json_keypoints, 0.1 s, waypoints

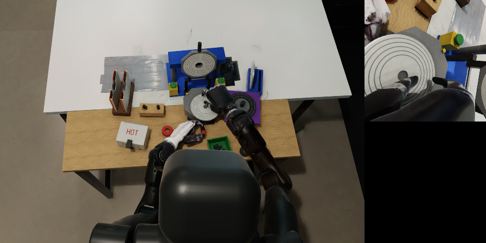R 555 -26 94, 33 51 -79, 74 38 55, 21, tips -19 86 181, -20 127 190, -27 87 128, -44 92 126, -64 97 121. L 437 -33 31, 2 -87 -49, 100 -3 9, 17, tips -2 106 162, -4 149 168, 13 111 115, 30 104 112, 46 110 111. Camera -16 42 1180, 40 1 -92, 5 -100 1
{"right": {"points": [515.4, -87.2, 189.1, 539.7, -33.8, 82.4, 570.2, -18.2, 105.1], "thumb": [-19.1, 85.8, 180.9], "index": [-19.9, 126.8, 190.3], "middle": [-26.7, 86.8, 127.7], "ring": [-44.2, 92.0, 125.5], "little": [-63.9, 96.9, 120.8]}, "left": {"points": [434.3, 71.1, 90.1, 455.1, -34.0, 32.9, 417.9, -32.9, 29.5], "thumb": [-2.3, 105.9, 162.5], "index": [-3.5, 149.4, 168.0], "middle": [12.7, 111.1, 115.0], "ring": [29.8, 104.4, 112.1], "little": [45.8, 109.8, 111.5]}}

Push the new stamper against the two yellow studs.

{"right": {"points": [515.5, -86.2, 184.1, 536.7, -35.1, 75.0, 572.2, -16.7, 101.0], "thumb": [-19.1, 86.9, 180.6], "index": [-19.9, 126.6, 190.2]}, "left": {"points": [435.6, 70.8, 90.2, 446.3, -33.9, 31.7, 426.4, -33.1, 30.1], "thumb": [-2.2, 106.0, 162.4], "index": [-3.5, 149.2, 168.0]}}
